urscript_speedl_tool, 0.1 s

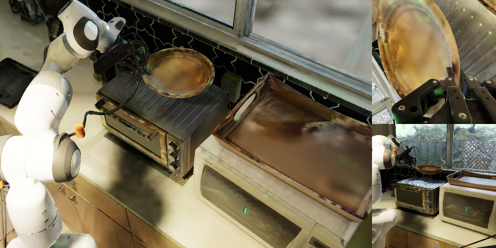R -142 937 1058, 64 77 1, -77 64 1, 13. Camera 1579, 0 75 66, 100 0 0

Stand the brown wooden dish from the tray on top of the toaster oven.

speedl(in_tool([-0.040, 0.108, 0.033, 0.00, 0.00, 0.00]), a=5)
rq_move(254)
